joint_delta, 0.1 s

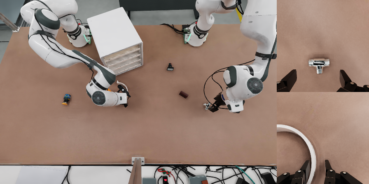R joints -2 64 47 -78 -27 122 -94, 566 -94 21, -25 23 -94, 69 73 0, 34. L joints -7 27 6 -113 -3 139 -52, 613 526 76, 0 1 -100, 81 -59 0, 86. Camera 828 30 933, -34 -2 -94, 0 100 -2

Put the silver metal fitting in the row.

R499497500499501500502501 L500500500500500500500499
